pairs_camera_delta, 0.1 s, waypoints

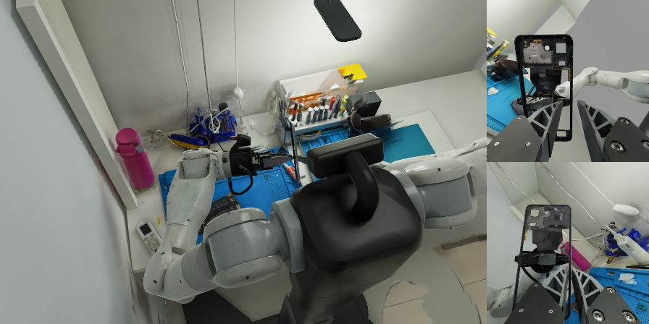R 163 -6 1177, -97 -25 -2, 2 -19 98, 4. L 123 -9 1102, 99 -11 -5, -3 19 -98, 22. Camera 1168, 0 -54 -84

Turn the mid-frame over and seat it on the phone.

R: position x=+0 y=+0 z=+0 rotation rx=+0.1 ry=+0.1 rz=+0.1 grip=-4 | L: position x=-5 y=+1 z=-1 rotation rx=+0.0 ry=+0.3 rz=+0.2 grip=+1
